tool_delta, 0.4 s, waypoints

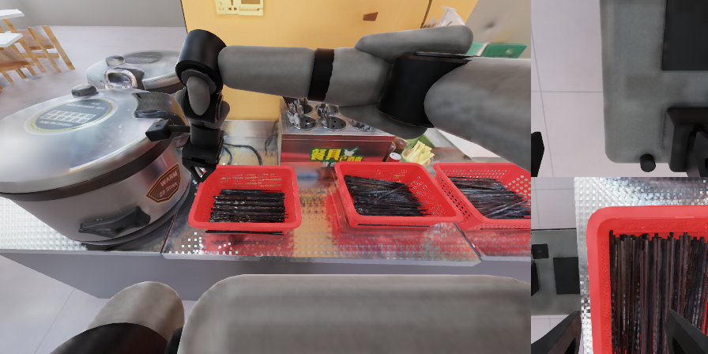R -148 329 343, -25 97 0, 3 1 100, 49. L -135 872 36, 0 100 10, 100 0 -1, 89. Base. Camera 609, 0 71 70, 100 0 0

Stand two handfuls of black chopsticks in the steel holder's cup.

R500500500500500500501 L500500500500500500499 B520500500
